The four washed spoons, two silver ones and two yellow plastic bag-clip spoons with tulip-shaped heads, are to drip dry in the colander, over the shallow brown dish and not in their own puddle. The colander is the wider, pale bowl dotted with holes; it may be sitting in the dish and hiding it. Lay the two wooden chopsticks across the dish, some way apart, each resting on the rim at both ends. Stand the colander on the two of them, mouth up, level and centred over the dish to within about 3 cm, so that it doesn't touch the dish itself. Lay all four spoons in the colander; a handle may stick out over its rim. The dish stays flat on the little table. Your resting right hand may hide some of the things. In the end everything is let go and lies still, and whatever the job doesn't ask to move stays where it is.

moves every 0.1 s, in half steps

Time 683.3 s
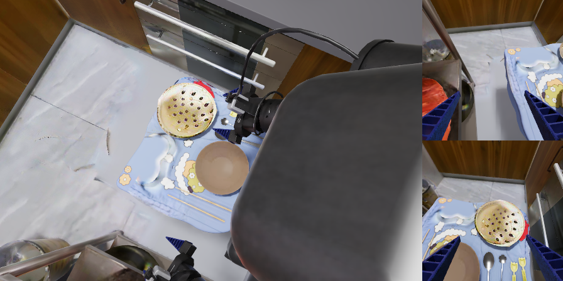C579 R502719312422558523528499596104e610640279 L460724212434560545555498584104e552642154

R496502495498500501500e498502501
R484508478492500501500e492510507
R467516455481500500500e481518513
R454524432473498501500e473528520
R445528412468496501500e465534526
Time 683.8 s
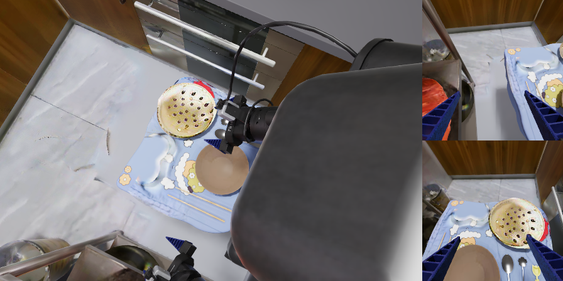C579 R494722301421560514528515595104e606645282 L460724212434560545555498584104e552642154

R440530394463494498500e456538531
R438528382462492495500e447540536
R444530376462492490500e440540539
R454530374466490487500e433538539
R468532377470490483500e428534541
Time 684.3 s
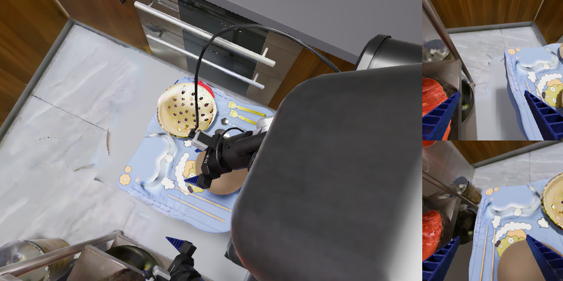C579 R481730270426566488526544586104e591654291 L460724212434560545555498584104e552642154

R481534388475490479500e424528542
R493536405484490478500e421524541
R503540427492492477500e421518539
R509542450498494477500e422512537
R511540473505496479500e425506534
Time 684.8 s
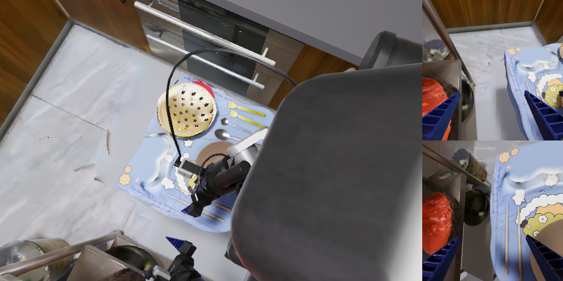C579 R480740250442578477532548582104e572659301 L460724212434560545555498584104e552642154

R511540494510498481500e430502530
R509536507512500485500e437498527
R506530521513502489500e447494523
R503524526512502491500e457494518
R500518523511502494500e468494512
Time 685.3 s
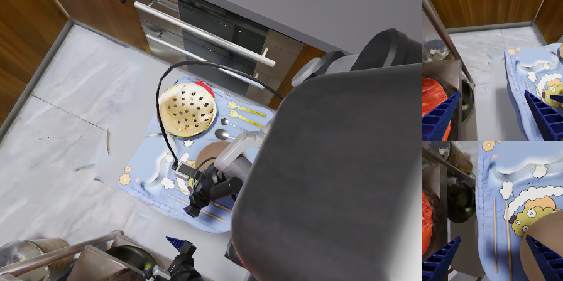C579 R482747253451586486539537585104e558658307 L460724212434560545555498584104e552642154

R502512516508502497500e481496507
R500504506e492498503
hold
hold
hold
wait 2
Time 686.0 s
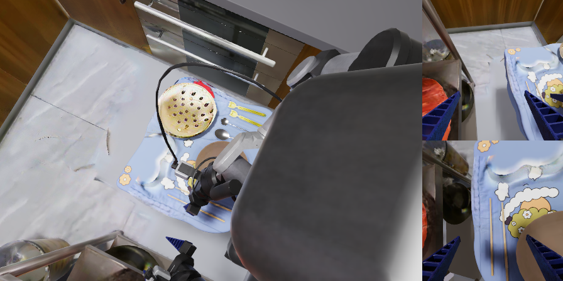C579 R482748254451586488540535585104e555658307 L460724212434560545555498584104e552642154

R508518487498498494477
R513534470497498491477
R517550447493496488460
R522562437493494486460
R517554453493496488460
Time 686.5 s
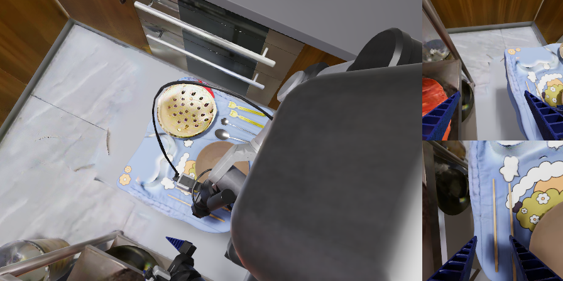C579 R486759244460590483540534585045e550659299 L460724212434560545555498584104e552642154

R512542468495496491470
R507538483499498496483
R503534486499500498494
R502520495e485498488
R501506497e490498502
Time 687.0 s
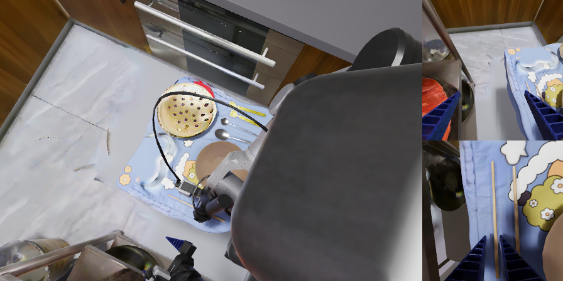C579 R487767241463591481541534585023e546660293 L460724212434560545555498584104e552642154

R499498496
hold
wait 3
R499510498
R499520496
R499522496
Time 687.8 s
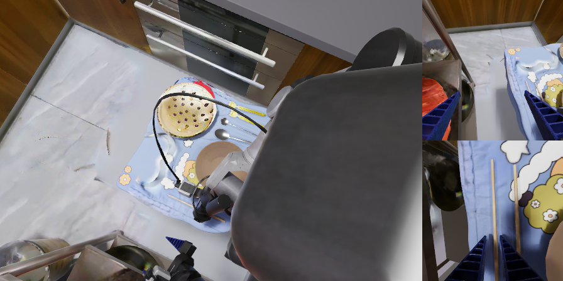C579 R487769241463591481541534585023e545660292 L460724212434560545555498584104e552642154

R499520498
R500514500500498500489
R501508497500498500489
R499504498500500500491
R499502496
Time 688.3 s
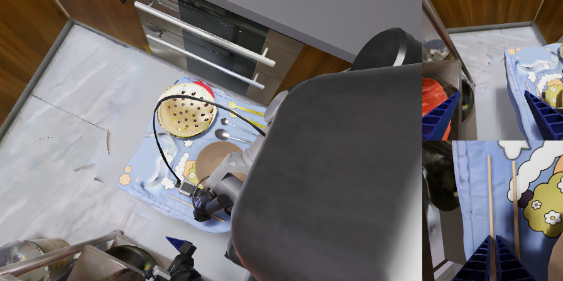C579 R487772241463591481540534585010e543659290 L460724212434560545555498584104e552642154

R499500496500500500490
R499498496500500500492e489496506
R500494500e491496512
R500490500
R512468517
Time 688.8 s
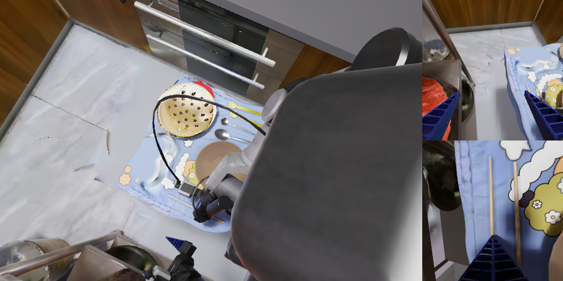C579 R488770241464591481540534585000e544659293 L460724212434560545555498584104e552642154

R524448532
R547440560499498503500
R559434574
R568442588500498500500
R565444581
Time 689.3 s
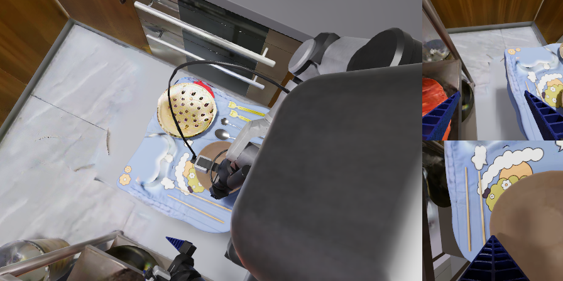C579 R501756260463591481539534586000e557654317 L460724212434560545555498584104e552642154

R541490549
R520534520
R506530504
R506512504
hold
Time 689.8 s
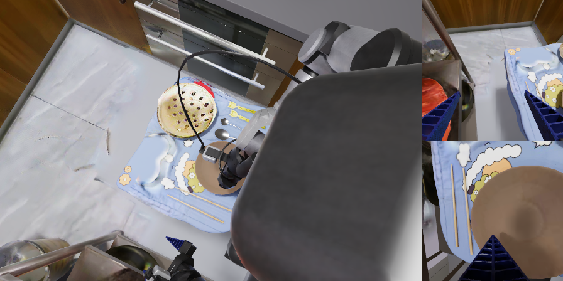C579 R506759266463591481539534586000e560652320 L460724212434560545555498584104e552642154

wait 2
R492498477499498498514
R487494458501498496507
R474490429501498491508
R470490411502500487500
R464490400502498487511
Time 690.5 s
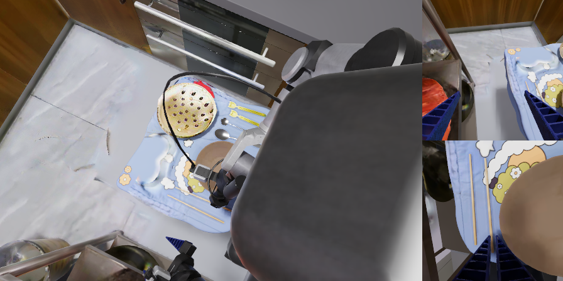C579 R501757249471594481541530586012e552656311 L460724212434560545555498584104e552642154

R467494403503498486509
R473518427503498490507
R480542450502500495500
R495554487
R499550496
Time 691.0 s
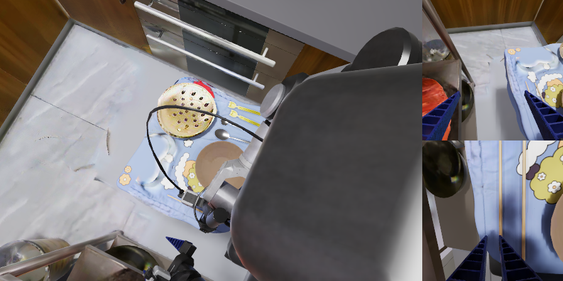C579 R495764235476595482542527587020e541659293 L460724212434560545555498584104e552642154

R503532508
R503510503
hold
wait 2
R501504497
R501508497
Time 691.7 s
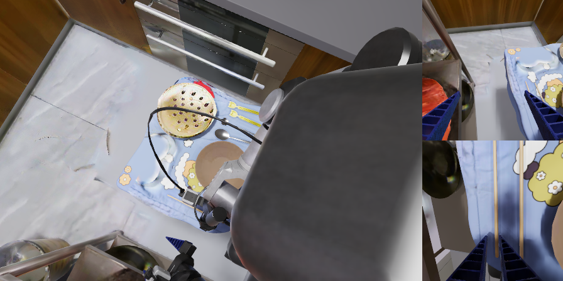C579 R495767235476596483542526587020e541659291 L460724212434560545555498584104e552642154

R501510497
R501510497
R501510497
R502510499
R501510502
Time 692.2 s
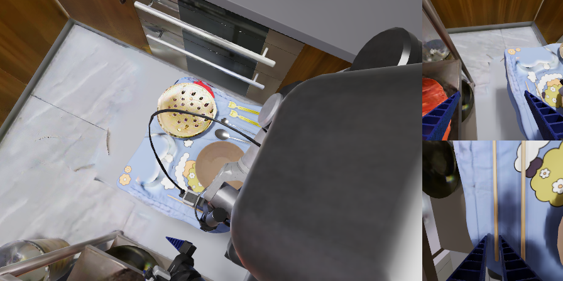C579 R496770235477596482542526587020e540659289 L460724212434560545555498584104e552642154

R500512500
R500508500
R500506500500500500496
R500506500e487496498
R500504500500500500495e487496498
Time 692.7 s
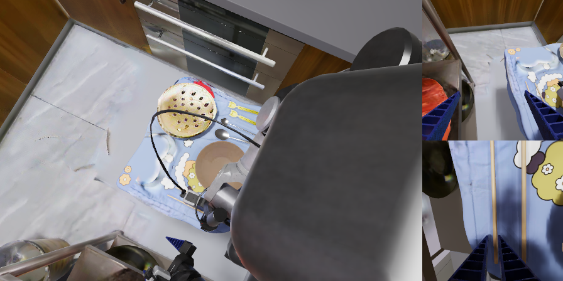C579 R496772235477596482542526587017e539658287 L460724212434560545555498584104e552642154

R497502503
R498502501
hold
R498502501
hold
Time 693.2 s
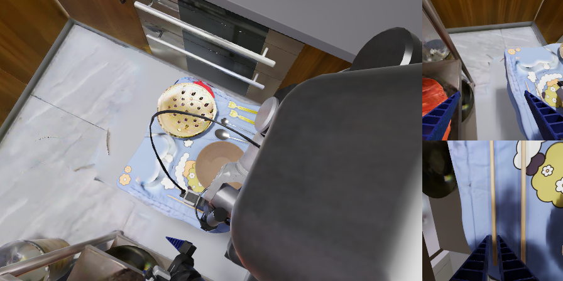C579 R496772235477596482542526587015e538658287 L460724212434560545555498584104e552642154

hold
R497502499
hold
hold
R500500500
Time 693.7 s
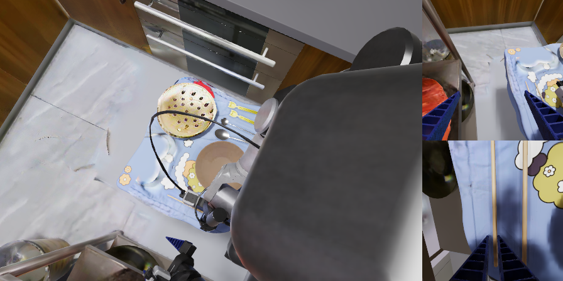C579 R496772235477596482542526587015e538658286 L460724212434560545555498584104e552642154

hold
R501498502
hold
hold
R499502504
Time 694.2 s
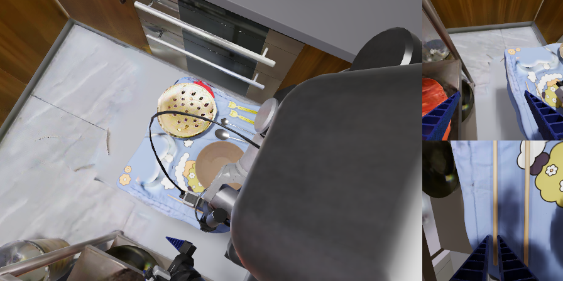C579 R496772234476595482542527587015e538658286 L460724212434560545555498584104e552642154

R499502504
hold
hold
hold
R500500500500500500494
R500500500500500500494
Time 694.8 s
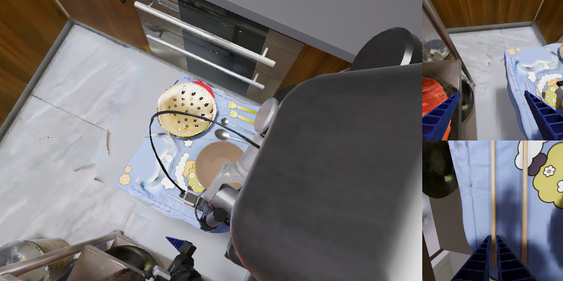C579 R496772235477596482542526587010e538658287 L460724212434560545555498584104e552642154

R500500500500500500488
R500500500500500500492
R500500500500500500496
R500498500
R500494500
R500490500
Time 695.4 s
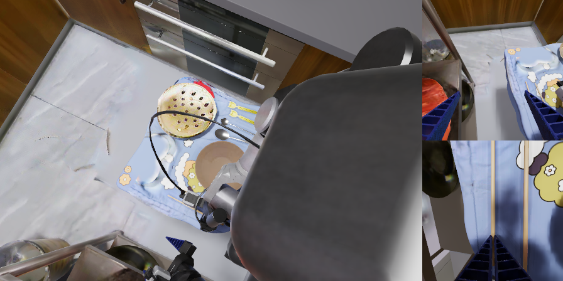C579 R496772234477596482542526587006e539658289 L460724212434560545555498584104e552642154

R509468520
R519448536500504500496
R540438562498508501496
R554434578498510501496
R561442593500510500496e562472612
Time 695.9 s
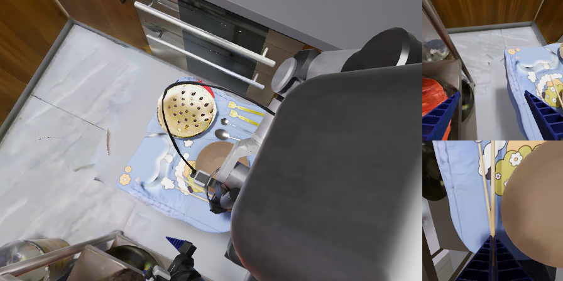C579 R505759251476596485547525584006e548656309 L460724212434560545555498584104e552642154

R556446584498510501496e559464598
R539492554
R519532523
R506528506
R505510502
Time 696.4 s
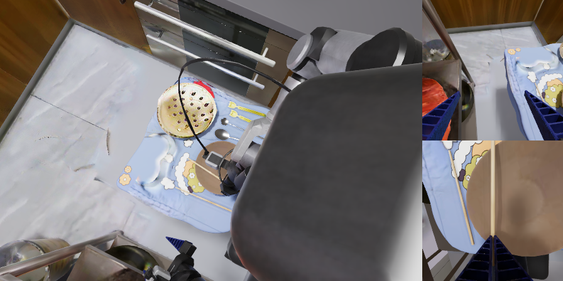C579 R512759261475596486550525583006e555653319 L460724212434560545555498584104e552642154

R499500496
hold
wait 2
R503510497500498500496
R505518496500496500496
R506518498
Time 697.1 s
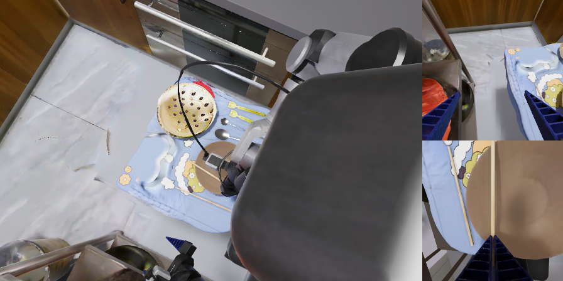C579 R512761261475596485549526583006e555654318 L460724212434560545555498584104e552642154

R503514501
R500508500500500500514
R502504499500500500514
R501496497500500500511
R502492499
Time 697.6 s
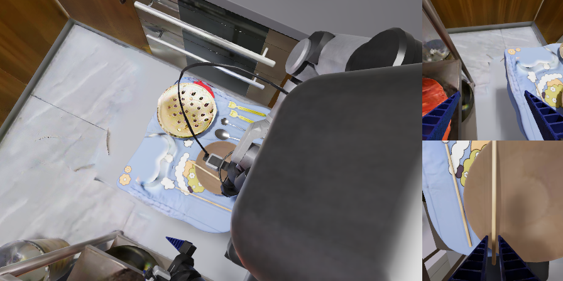C579 R512762260475596485549526583018e554654317 L460724212434560545555498584104e552642154

R480478497501498502500
R459466498
R417472489503494508500
R388484485506490511500
R378490485508490510500
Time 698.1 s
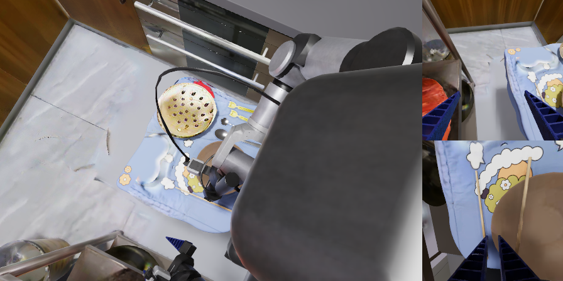C579 R495757257472595486542526587018e544653314 L460724212434560545555498584104e552642154

R377492489508492510500
R399516492505494509500
R421538494505496507500
R463554503
R489554506
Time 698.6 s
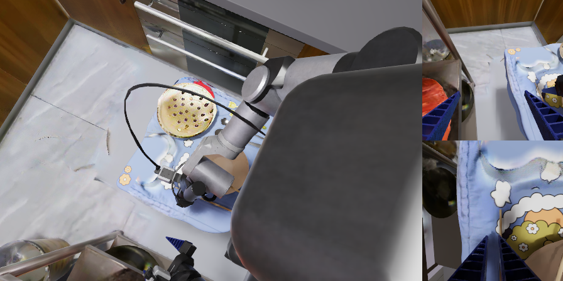C579 R475764255467593488537525590018e531653301 L460724212434560545555498584104e552642154

R505536509
R504512505
hold
hold
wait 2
R501504497
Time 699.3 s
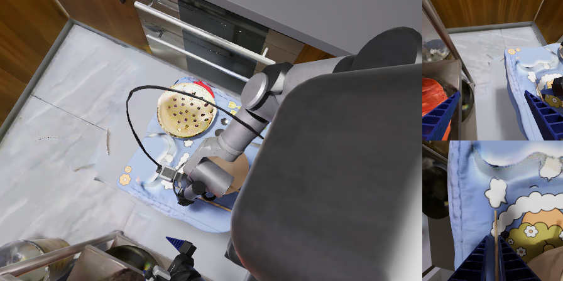C579 R475767255467594488537524590018e531654298 L460724212434560545555498584104e552642154

R503508497502500499500
R506510498504500499500
R506510498506500498500
R506510500
R504508499
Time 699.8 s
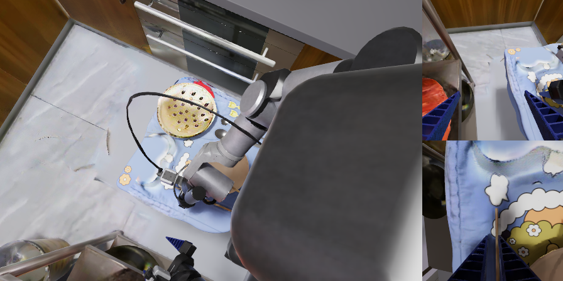C579 R476769254468594491537522590018e530654294 L460724212434560545555498584104e552642154

R503510503
R500510500
R503512501
R503508501
R503506501
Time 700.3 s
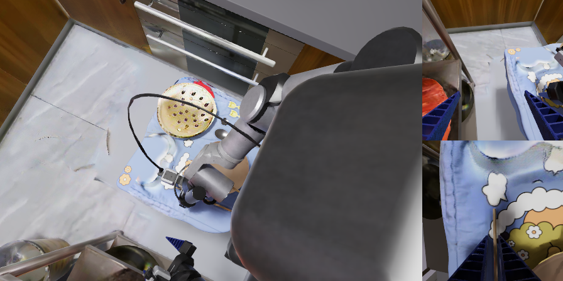C579 R476771255468594491537521590018e530654292 L460724212434560545555498584104e552642154

R500506500
R500506500502500499495
R501506502502500499495
hold
hold
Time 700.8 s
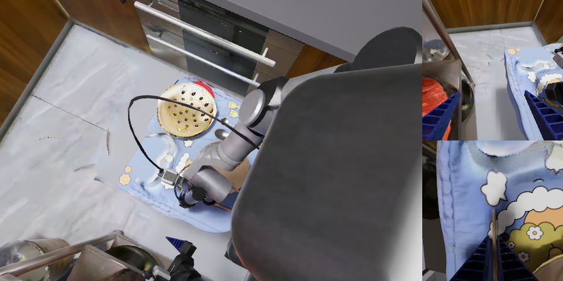C579 R477772255468594492538521590014e529654290 L460724212434560545555498584104e552642154

hold
R500502500
hold
hold
R500502500
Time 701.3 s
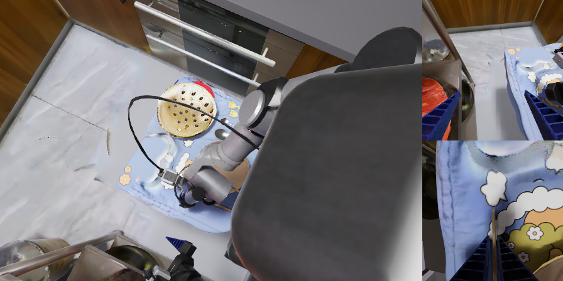C579 R476772255468594492537521590014e529654289 L460724212434560545555498584104e552642154

hold
R500500500
hold
R500498500
R501496502
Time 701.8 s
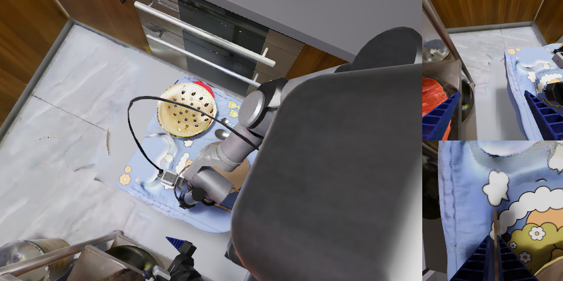C579 R476772254468594491537521590014e529654289 L460724212434560545555498584104e552642154

R501498504
R500500506
hold
R499500504
R499500504500500500495
R499502504500500500495
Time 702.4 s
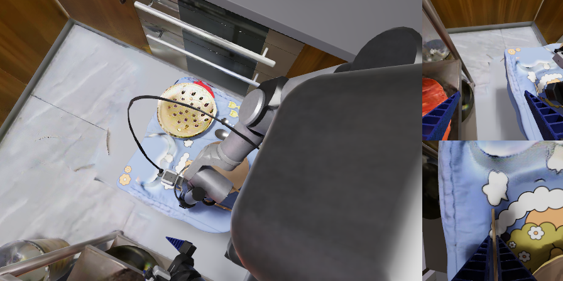C579 R476772254468594491537521590010e529654290 L460724212434560545555498584104e552642154

R501502502500500500489
R500500500500500500492
hold
hold
R499494498
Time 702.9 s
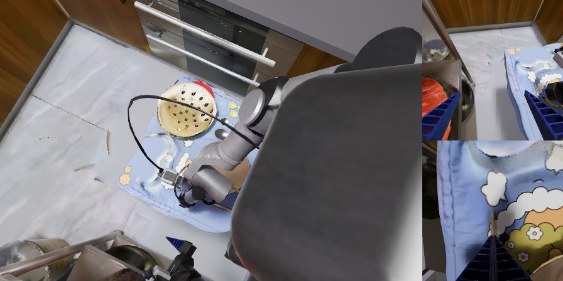C579 R476772254468594491537521590004e530654291 L460724212434560545555498584104e552642154

R499490498
R498462501
R499434503
R513424523499502503497
R528424547498506501497
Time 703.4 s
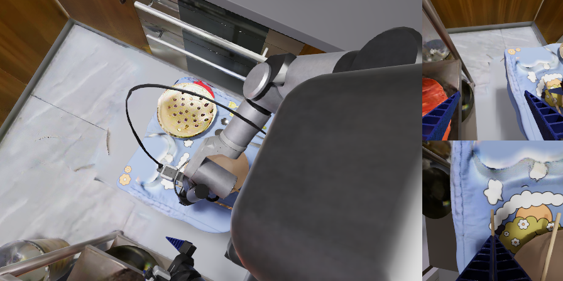C579 R479759259468595493539520590004e533652305 L460724212434560545555498584104e552642154

R549458582500510500497
R557482594498510501497
R569498607499512498497e563472586
R562496605498512501497
R553500587498510501497
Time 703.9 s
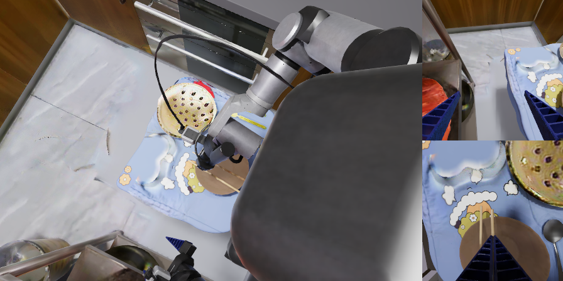C579 R493755285468594496548520585004e547646327 L460724212434560545555498584104e552642154

R545504571499510498497
R524512538
R515526524
R507518508
R503508503
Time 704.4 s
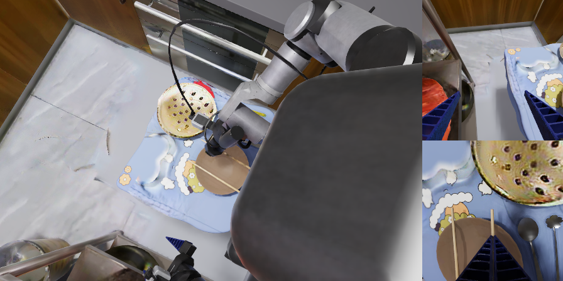C579 R498759293468595497551520584004e552645330 L460724212434560545555498584104e552642154

hold
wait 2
R502510495
R504518494500498500497
R505518496
R503514501
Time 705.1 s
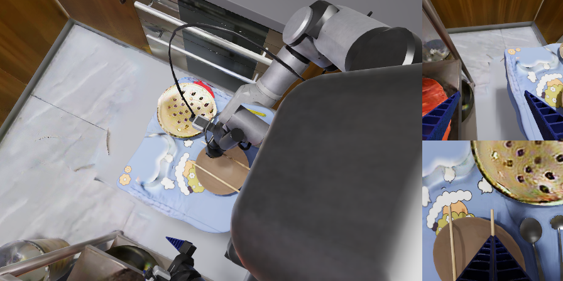C579 R498762293468595496550521584004e552646329 L460724212434560545555498584104e552642154

R500508500500500500515
R500504500500500500515
R502498499500500500511
R502494499
R526478508506494500500
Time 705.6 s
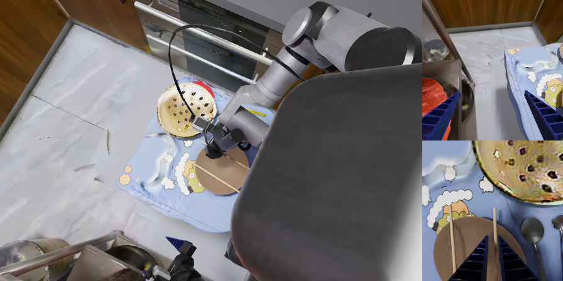C579 R499761293468595497549520585017e553646329 L460724212434560545555498584104e552642154

R548464516511490500500
R590472520519482500505
R620484525525472499505
R623512522524474496505
R601532521520480497500
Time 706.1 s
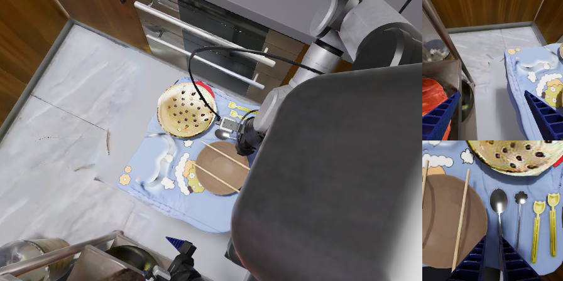C579 R521758299467594508532503595022e566643333 L460724212434560545555498584104e552642154

R555550512510490498500
R524562502
R499536503
R502512506
hold
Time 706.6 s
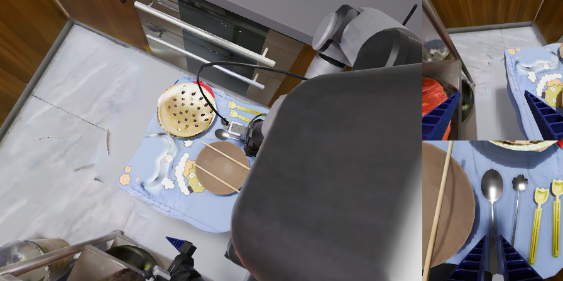C579 R527767300467594510529500596023e568647328 L460724212434560545555498584104e552642154

hold
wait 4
R499512498
R499524498
R500526500
R501522504
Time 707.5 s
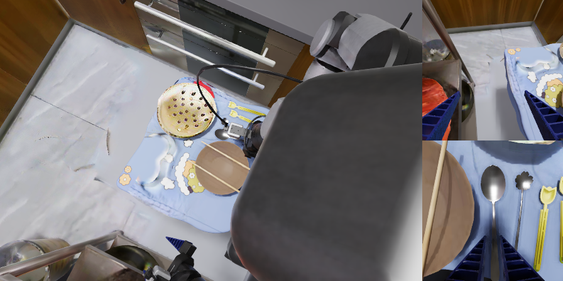C579 R526771299467594510529500596023e567649325 L460724212434560545555498584104e552642154

R501512502502502499491
R501504502502502499491
R500502500500500500491
R501502504500500500495
R501500502500500500487
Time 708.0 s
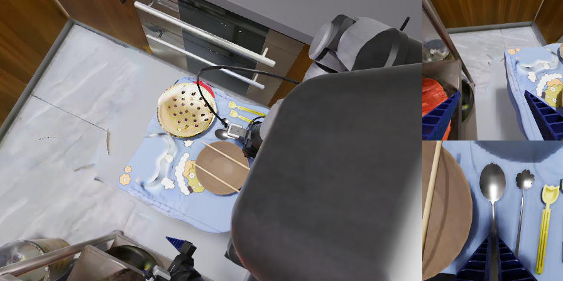C579 R526772300467594510530500596010e567649324 L460724212434560545555498584104e552642154

R501500502500500500489
R501494502500500500494
R500490500500500500494
R501460502502500499494
R501432504
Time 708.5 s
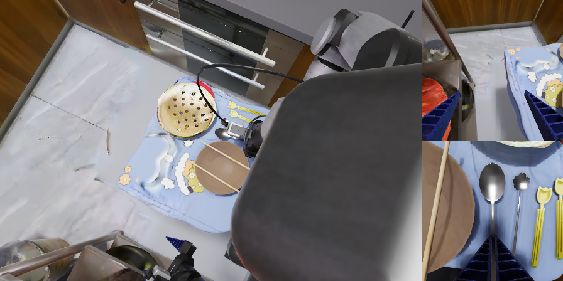C579 R526767300467594511530499595007e566647327 L460724212434560545555498584104e552642154

R470426522496500495494
R440432539495500491494
R401458568498498490494
R391488574498498488494
R383498587498500488494
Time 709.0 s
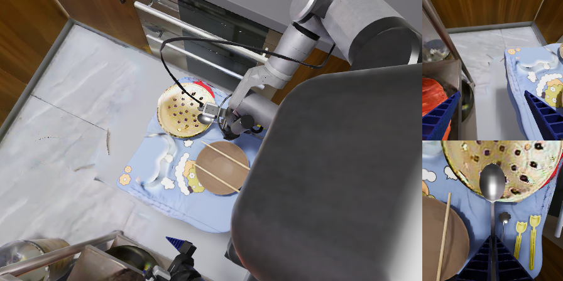C579 R509757312478597506529500596007e552637338 L460724212434560545555498584104e552642154

R386500586497500486494
R401502578500500489494
R419502565501500491494
R456516542500500494494
R470524530
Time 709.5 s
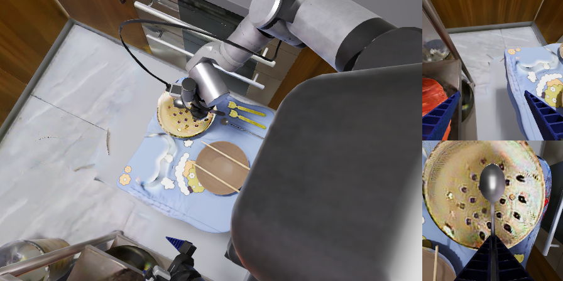C579 R489759326486599504529500596007e533634334 L460724212434560545555498584104e552642154

R492518513
R499506504
hold
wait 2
R497510499
R495520498500498500494
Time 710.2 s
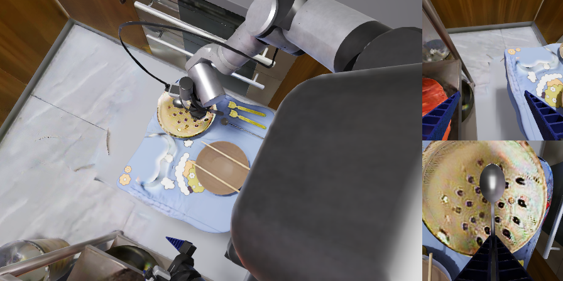C579 R488762327487599504528500596007e531636331 L460724212434560545555498584104e552642154

R498518501
R501512504
R501506504500500500515
R500504500500500500515
R498498501500500500511
